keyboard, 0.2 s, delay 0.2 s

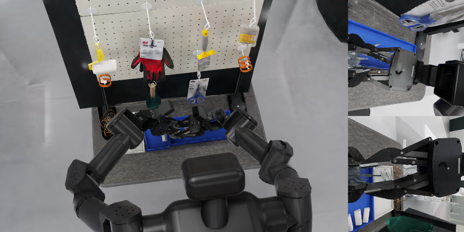R 3 1636 772, -91 41 -8, -10 -3 99, 30. L 2 1593 772, 67 71 22, 31 0 -95, 26. Camera 1761, 0 89 46, 100 0 0

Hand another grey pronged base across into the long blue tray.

R> x30 L> z18
